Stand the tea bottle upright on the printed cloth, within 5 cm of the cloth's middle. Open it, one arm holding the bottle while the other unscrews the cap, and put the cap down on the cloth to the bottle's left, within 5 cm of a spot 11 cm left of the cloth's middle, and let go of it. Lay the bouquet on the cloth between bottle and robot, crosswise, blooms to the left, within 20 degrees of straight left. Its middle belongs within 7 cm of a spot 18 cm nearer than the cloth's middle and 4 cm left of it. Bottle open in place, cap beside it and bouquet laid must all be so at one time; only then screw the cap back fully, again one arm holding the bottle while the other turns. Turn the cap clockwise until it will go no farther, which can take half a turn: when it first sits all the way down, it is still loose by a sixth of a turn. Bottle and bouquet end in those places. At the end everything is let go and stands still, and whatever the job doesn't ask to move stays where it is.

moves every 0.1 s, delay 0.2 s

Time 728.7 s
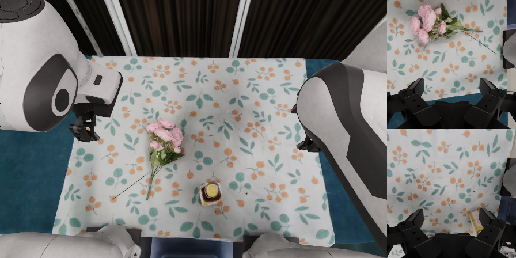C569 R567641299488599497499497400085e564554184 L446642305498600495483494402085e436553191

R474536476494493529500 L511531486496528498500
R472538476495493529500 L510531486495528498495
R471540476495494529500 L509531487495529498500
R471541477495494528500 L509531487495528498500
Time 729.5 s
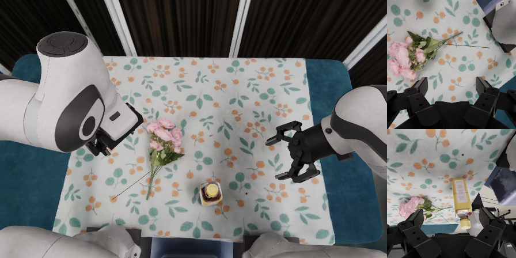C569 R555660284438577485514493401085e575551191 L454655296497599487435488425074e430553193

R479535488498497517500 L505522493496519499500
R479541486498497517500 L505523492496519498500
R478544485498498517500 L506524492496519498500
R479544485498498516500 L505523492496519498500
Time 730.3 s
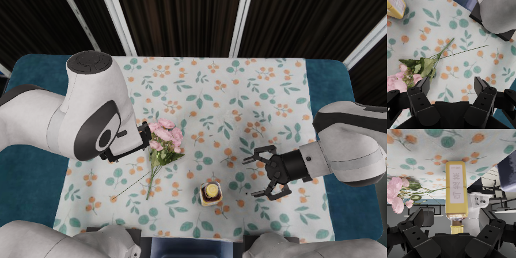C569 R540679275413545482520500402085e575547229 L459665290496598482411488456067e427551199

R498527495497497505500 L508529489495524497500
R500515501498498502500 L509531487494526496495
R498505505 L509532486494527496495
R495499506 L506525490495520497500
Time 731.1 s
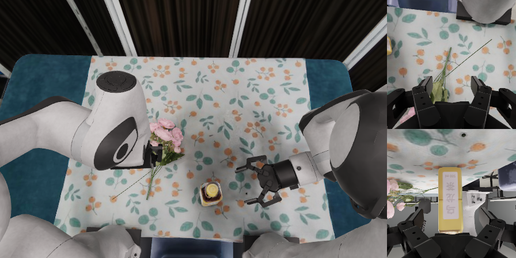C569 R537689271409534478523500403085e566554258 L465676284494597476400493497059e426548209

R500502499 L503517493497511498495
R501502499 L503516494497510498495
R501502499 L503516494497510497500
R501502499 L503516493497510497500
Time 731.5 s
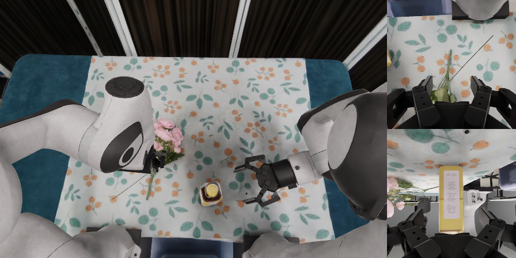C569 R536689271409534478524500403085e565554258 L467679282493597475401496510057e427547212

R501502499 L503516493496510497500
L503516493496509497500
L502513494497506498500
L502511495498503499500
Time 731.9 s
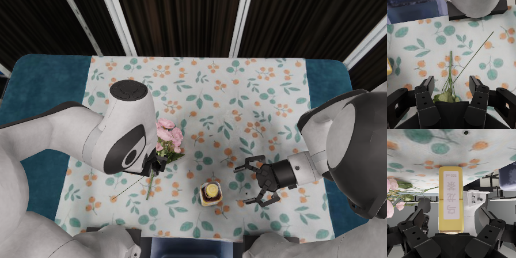C569 R536689271409534478524500403085e565554258 L468681281493596474402498520055e427547215

L501509496
L501508497
L501508497
L501508497
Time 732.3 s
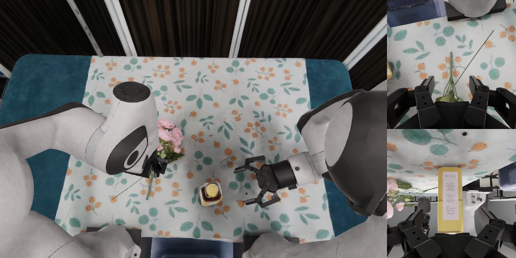C569 R536689271409534478524500403085e565554259 L468682281492596473403499523055e428546216

L501507497
L500506497
L501503499
hold
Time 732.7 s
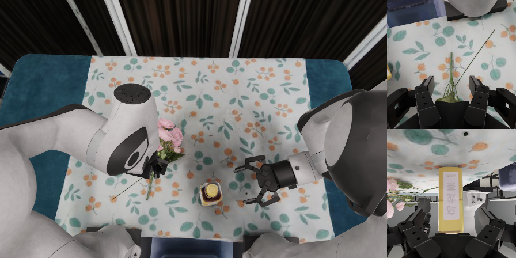C569 R536689271409534478524500403085e565554259 L468683280492596473403499523055e428546217

hold
L501498500
L501498501
L500498501
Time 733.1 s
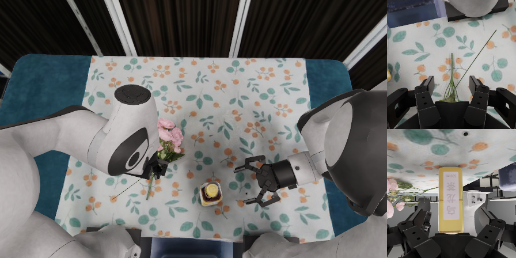C569 R536689271409534478524500403085e565554259 L468684280493596472403499523055e429546219

L500498501
L500498501
L500498501
L500498501
L500498501
R490500497 L500511501
R479502495 L500524500
R471503492 L499539499
R467504489 L497551496
R472505488 L496551495497501502500
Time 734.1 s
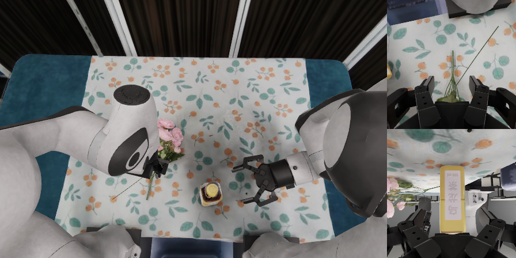C569 R534689272408533478523500403085e564555259 L469686281494596474403500523055e430546221

R474505488501498497500 L495549495497501502500
R477505489501499497500 L496544496497501502500
R479504490502499497500 L497538498498501502500
R482503490502499497500 L498530499
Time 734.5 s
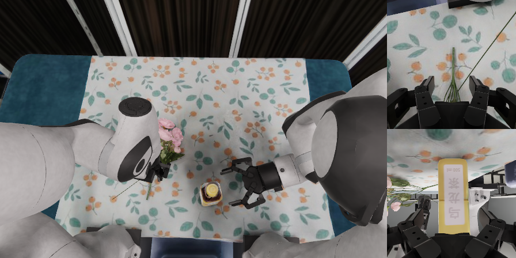C569 R525690270408532478523499403085e561555259 L468698280495596473403501523055e438545233

R484503491502499497500 L499523500
R486502492502499497500 L500518501
R487502492502500497500 L500514502
R488501492503500497500 L500513501
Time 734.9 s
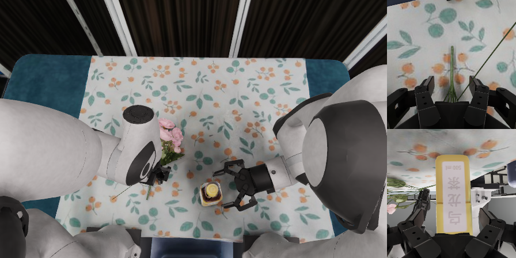C569 R520691268408532477524498403085e559555259 L468706279494596472403501523055e445547242

R489501492503500497500 L500512501
R489501492503499497500 L500512500
R489500493502499498500 L501513500
R492499494502499498500 L501511500
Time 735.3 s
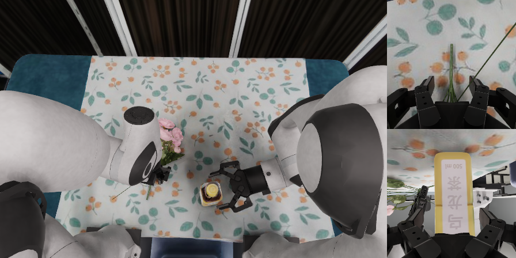C569 R517692267408532478523498403085e558555259 L467708280494596472403501523055e448548245

R495499494502499497500 L501509499
R498499495502500497500 L502507499
R499499495502500497500 L502506499
R499499495502500497500 L502506499
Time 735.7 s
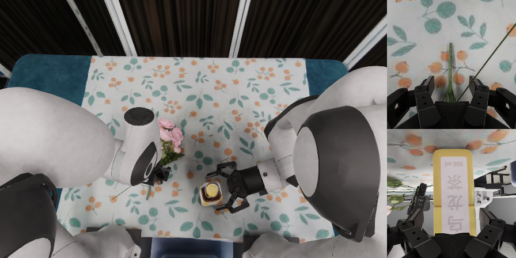C569 R515692267408532477524498403085e557555259 L467710280494596472403501523055e450548247

R499499496502500497500 L502505499
R498498496 L502505499
R498497498 L502504499
R499497499 L501503500
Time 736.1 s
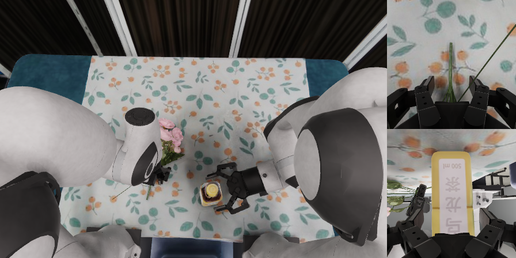C569 R515693266409533477524498403085e557555258 L467710280494596472403501523055e450549247

R500498501
R501499502
R502501502
R502502501
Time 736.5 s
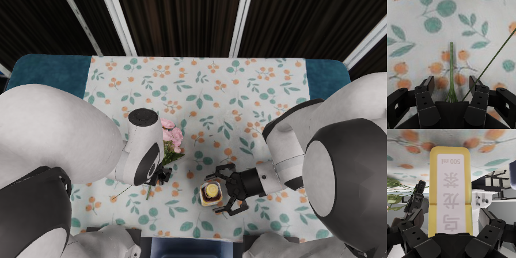C569 R514691265409535477524501403085e558553255 L468712280493596472403500524055e452549249

hold
hold
hold
hold
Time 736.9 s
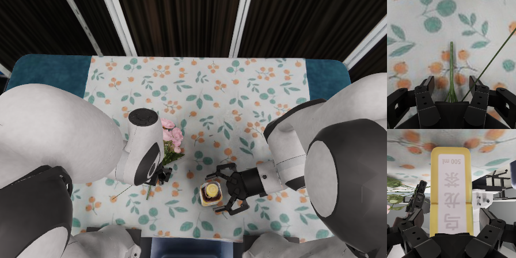C569 R514691266409535478523500403085e558553255 L468712280493596472403500524055e452549249

hold
hold
R500502500500499501460 L500498500500500500460
R500502500500499501460 L500498500500500500460
R500501500500499501460 L500498500500500500460
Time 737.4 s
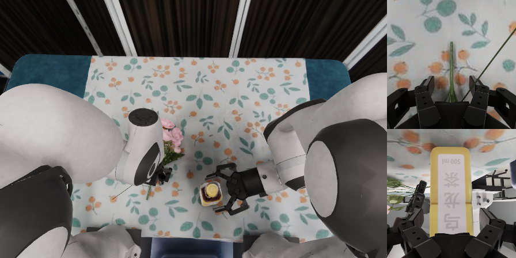C569 R514691266409535478523500403084e558553255 L468712280493596472403500524054e452549249

R500501500500499501460 L499498500500500500460
R500501500500499501460 L498500498500500500474
R500501500500499501460 L498501497500500500487
R500500500501499501460 L498501497500500500494
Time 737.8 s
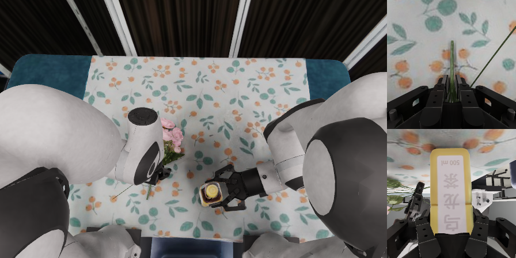C569 R514692266409535478523499403052e558553255 L468711280493596472403500524010e452549249

L498501497500500500494
L498501497500500500494
L499500498
L499500498
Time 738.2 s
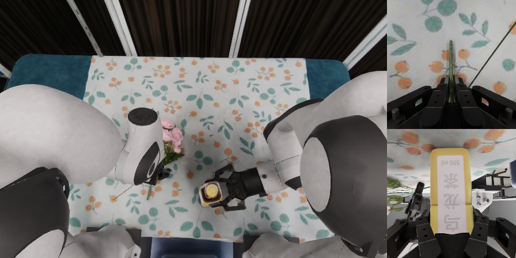C569 R514692266409534478523499403052e557553256 L468711280493596472403500524006e452549249

L499500498
L499500498
R500488501 L500485498500495500494
R500476502 L501469498500490500494
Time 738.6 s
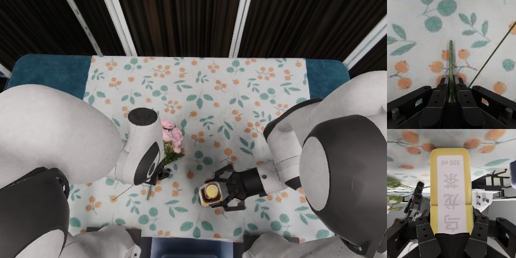C569 R514692266409534478524500403052e557553256 L468711280493596472403500524006e451549248

R498469514 L507462498501482500494
R494462527 L514458501502477500494
R490465540 L518465503503475499494
R488471547 L519474502502476499494
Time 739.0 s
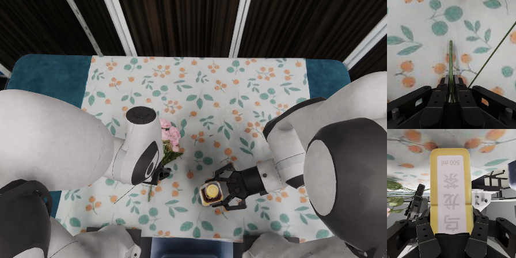C569 R514690267409534476526501403052e558553255 L469707279495596471401499514006e448548244

R489479541 L517483501501479500500
R487485540 L519490499500480500500
R485488541496501501490 L522493499499479500500
R486491538495501501490 L523494499499481500499
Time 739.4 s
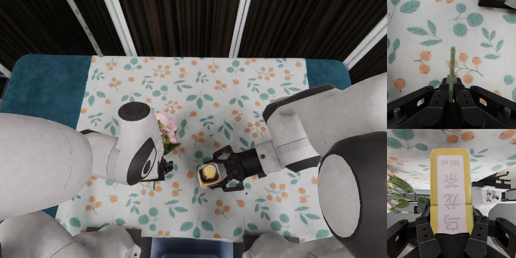C569 R513685280409536478525503403052e559551251 L473701280502596474400500492001e442546236

R485493542495502502490 L525494501500480500499
R484493546496503502490 L527495503501479500499
R484492544496503502490 L526495504501480500499
R484491547496504502490 L526496504501480500499
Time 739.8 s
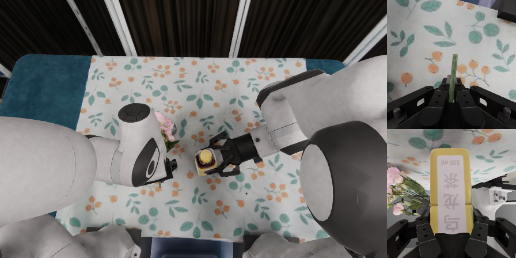C569 R511686291410537476527502404052e556554256 L478701279507596474404500473001e442546236

R484489550496504503490 L526496504500479500499
R485488546496504503490 L525497504500481500499
R485487549497504503490 L526498504500480500499
R485487551497505503490 L528499505500478500499
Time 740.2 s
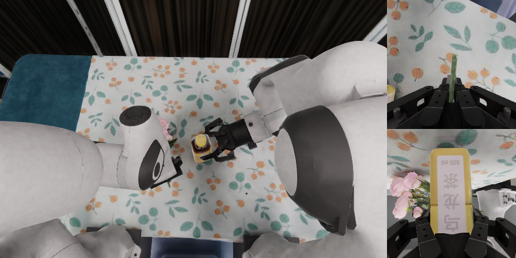C569 R508687302411537475528502404052e552558263 L483700279512596476411500455001e443546235

R488486545497505503490 L525499505500481501499
R489485541496505504490 L527501504500479501499
R491484538496505504490 L529502504499477501499
R494482529496506504490 L532503504499474501499
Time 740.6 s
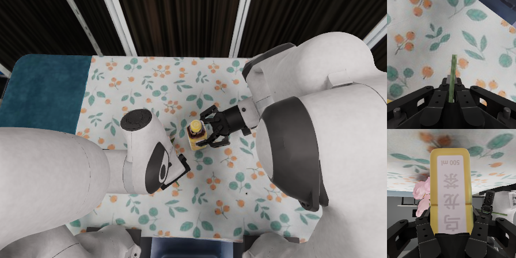C569 R505688313411538474529502404052e549562268 L487700279517596479420501440001e444546235

R496481522497506504490 L533505504499473502499
R498479515497506504490 L535505505499472502499
R498477511497506504490 L536506506499472501499
R498476511497506504490 L537506506499471500499
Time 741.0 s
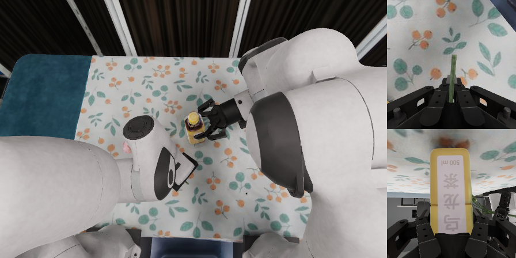C569 R503690319412538473529501404052e548565272 L493699279521596485437501422001e446546234

R498476511497506504490 L537507506498471500499
R499478509498506504490 L538508505498472500499
R500482506499504503490 L539508505498472499499
R500487502500503501490 L539510505498472498499
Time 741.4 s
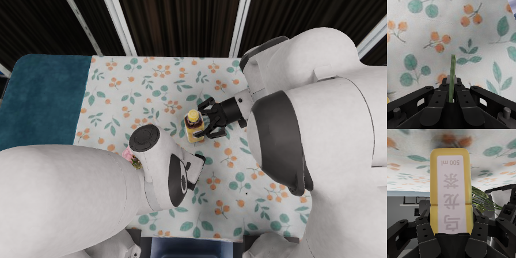C569 R503688321410536475527500404052e548565272 L500700280525596493465502406001e451546235

R499493498 L539512504498473498499
R498498495 L534517504498479498499
R499502494 L530521504498486499499
R500505496 L525522505498492499499
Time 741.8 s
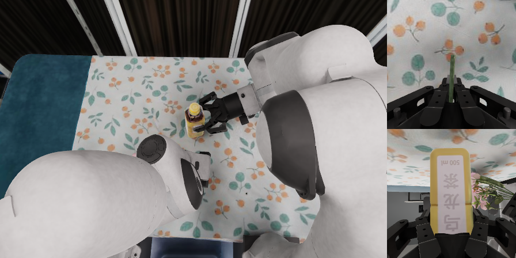C569 R503684323409534477524500403052e550564270 L505701280528596499489502401001e456548237

R501505499 L522520506498495499499
R500505501 L520517506499497499499
R500503502 L519515506
R499502502 L519513507
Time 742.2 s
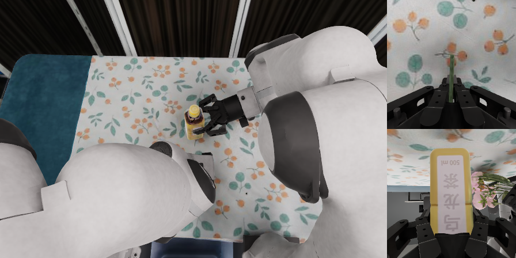C569 R503684321408533478524499403052e551563270 L508705279528596501502501400001e464550241

L518512507
L518510507
L518509508
L517508508
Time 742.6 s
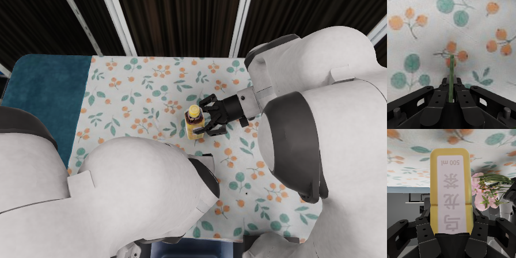C569 R503684322409534478523499403052e550563270 L509709279528596501504500400001e467552243

L517507508
L517506508
L517506508
L517505508500500498540
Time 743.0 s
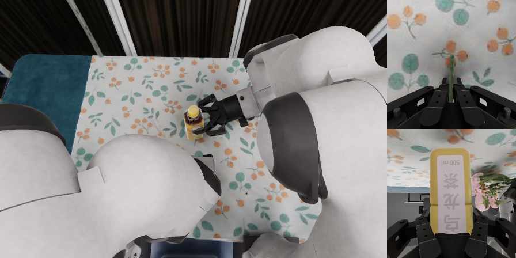C569 R502684322409535478524500403052e550563269 L509710279527596501504500400001e469553244

L517505508500500498540
L516505507500500498540
L512504504500501499540
L507503501499501499531
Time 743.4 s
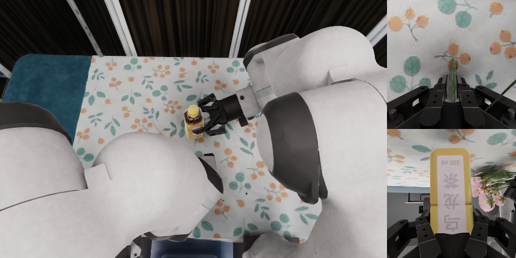C569 R502684322409535478524500403052e550563269 L511710280528596502504501400019e470554245

L503501499499500499519
L500499498499500499508
L499497498
L499497498
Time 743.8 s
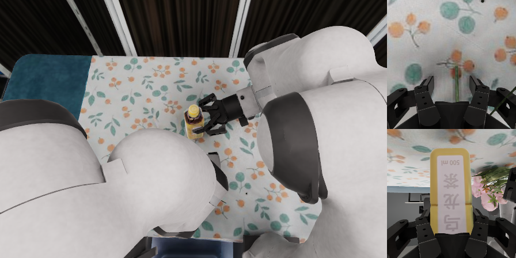C569 R502684322409535478523500403052e550563269 L513712281528596501503500400055e473555247

L499497498
L499497499
L499497499
L498497499
L498497499
L498497499
L506495496502506500500
L513493494504512500500
L526490488506519500500
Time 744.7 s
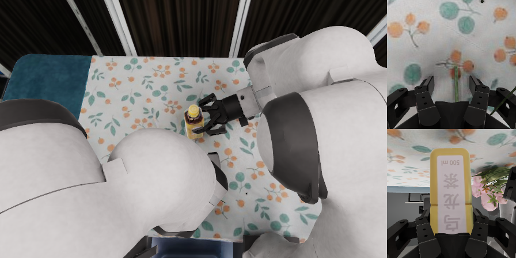C569 R502684322409535478524500403052e550563269 L514712281529596501503500400055e473555246

L537487482507523500500
L531489485506518500500
L534487486507516501500
L534486487507514502500
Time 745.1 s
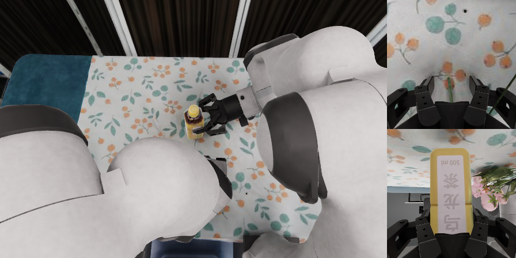C569 R502684322409535478523500403052e550563270 L519710278530595499487503401055e473554244

L531486490506512502500
L532486489506509501500
L529487489505506500500
L526488490505505500500
